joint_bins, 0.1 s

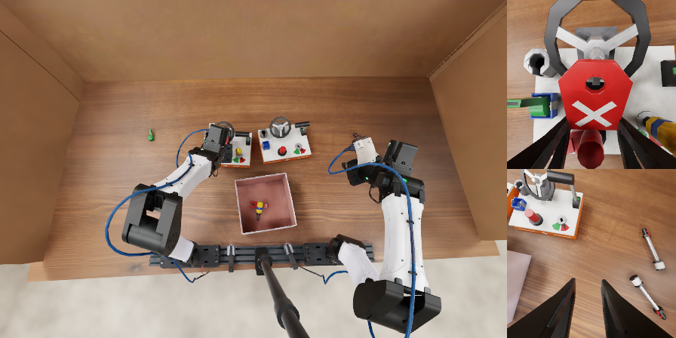R joints -19 64 52 -48 -20 -31, 274 -284 188, 54 16 -82, 29 -96 0, 30. L joints -19 98 54 -18 -8 -11, 378 147 72, 49 -2 -87, -8 -100 -2, 50. Camera 31 33 899, 31 -1 -95, -2 -100 0

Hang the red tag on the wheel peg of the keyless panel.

128 128 128 128 128 128 81 123 124 140 111 125 122 21
